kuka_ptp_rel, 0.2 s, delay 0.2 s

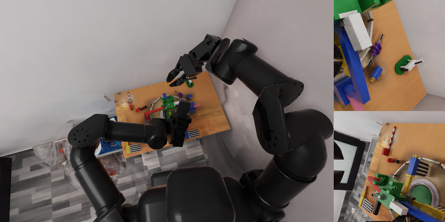R joints 26 -177 -9 -84 66 30 -66, 489 -9 303, -8 64 -77, -93 -33 -18, 14. L joints -101 27 -106 -130 131 -2 76, 419 -59 106, 66 -24 -71, -36 -93 -2, 2. Camera 163 52 908, 31 -4 -95, -15 -99 -1

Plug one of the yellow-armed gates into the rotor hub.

R: GRIP(15.1)
L: PTP_REL {A1 -1.36, A2 1.23, A3 1.36, A4 -3.38, A5 1.90, A6 -0.30, A7 1.94}
L: GRIP(1.1)
